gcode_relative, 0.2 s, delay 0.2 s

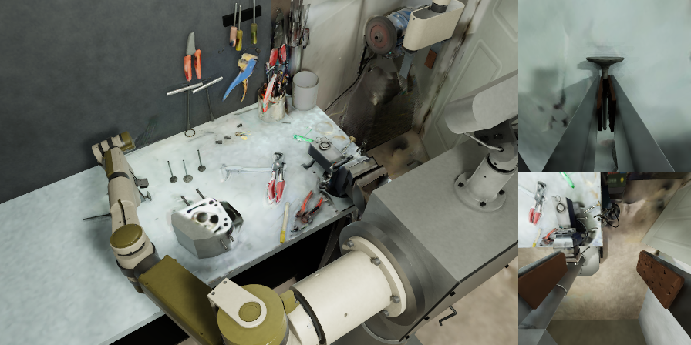R 425 -380 418, -3 1 -100, -2 -100 -1, 84. L 705 424 19, 12 -16 -98, -98 16 -15, 5. Camera -121 442 1069, 54 -31 -78, -50 -86 0

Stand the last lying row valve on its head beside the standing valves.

T2 G91 G1 X-19.8 Y-16.1 Z3.2 A-9.6 B1.5 C3.4 S1.4
